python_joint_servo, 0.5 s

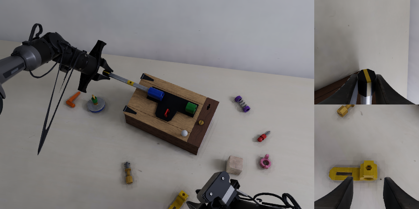R joints 13 88 -14 -76 -37 39, 197 -126 63, 29 66 -70, 85 -51 -13, 33. L joints 0 123 -95 -35 43 -48, 523 209 122, 45 -40 -80, 79 -24 56, 20. Camera 9 -63 697, 59 12 -80, 20 -98 0
right.servo_j([0.227, 1.539, -0.236, -1.321, -0.642, 0.684])
right.gripper.move(0.033)
left.servo_j([-0.007, 2.153, -1.651, -0.615, 0.756, -0.842])
left.gripper.move(0.020)

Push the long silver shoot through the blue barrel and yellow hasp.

right.servo_j([0.232, 1.555, -0.245, -1.314, -0.651, 0.675])
right.gripper.move(0.032)
left.gripper.move(0.000)
